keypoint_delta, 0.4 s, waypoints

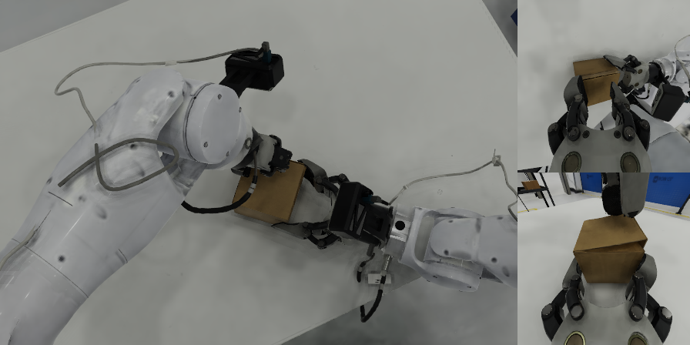R 41 864 184, -94 10 32, 32 1 95, 92. L 12 797 220, 41 91 7, 88 -38 -29, 39. Camera 908, 0 97 25, 100 0 0

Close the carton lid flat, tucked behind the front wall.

R500500500502501507498501493 L502512503502500496494502499
